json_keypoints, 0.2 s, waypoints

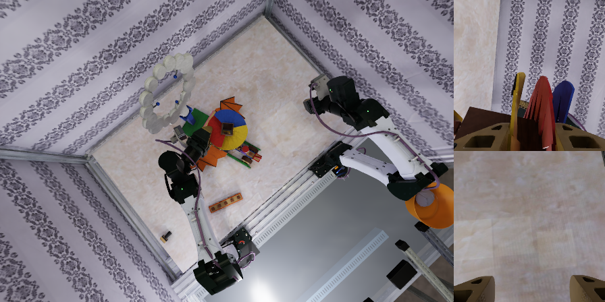R 269 -348 181, 54 -17 -82, -14 -98 11, 48. L 412 56 270, 27 -95 -16, 12 -13 98, 26. Camera 259 98 950, 9 -6 -99, -65 -76 -1
{"right": {"points": [203.6, -328.0, 279.6, 273.5, -314.9, 177.2, 264.3, -381.4, 184.7]}, "left": {"points": [380.1, 170.5, 289.3, 414.7, 53.4, 292.4, 409.1, 59.5, 247.3]}}

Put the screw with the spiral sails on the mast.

{"right": {"points": [203.7, -327.6, 279.5, 274.0, -314.7, 177.2, 264.3, -382.0, 185.1]}, "left": {"points": [388.3, 174.0, 283.6, 419.0, 58.1, 272.8, 416.4, 60.9, 253.2]}}
